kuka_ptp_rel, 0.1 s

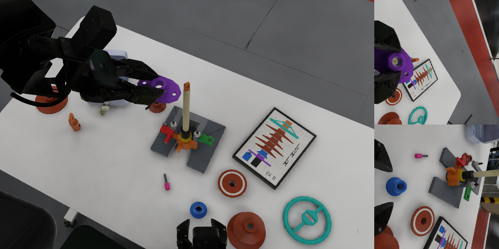R joints -6 -75 55 -137 -60 12 -33, 336 -150 71, 67 38 -64, 50 -87 0, 52. L joints -62 43 -39 -120 120 67 56, 478 36 343, 59 -49 -64, -64 -77 -1, 30. Camera 157 -213 954, 40 22 -89, 49 -87 0

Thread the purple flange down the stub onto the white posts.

R: GRIP(52.1)
L: PTP_REL {A1 -1.40, A2 -2.71, A3 -0.97, A4 3.50, A5 -3.00, A6 0.79, A7 -1.81}
L: GRIP(17.4)
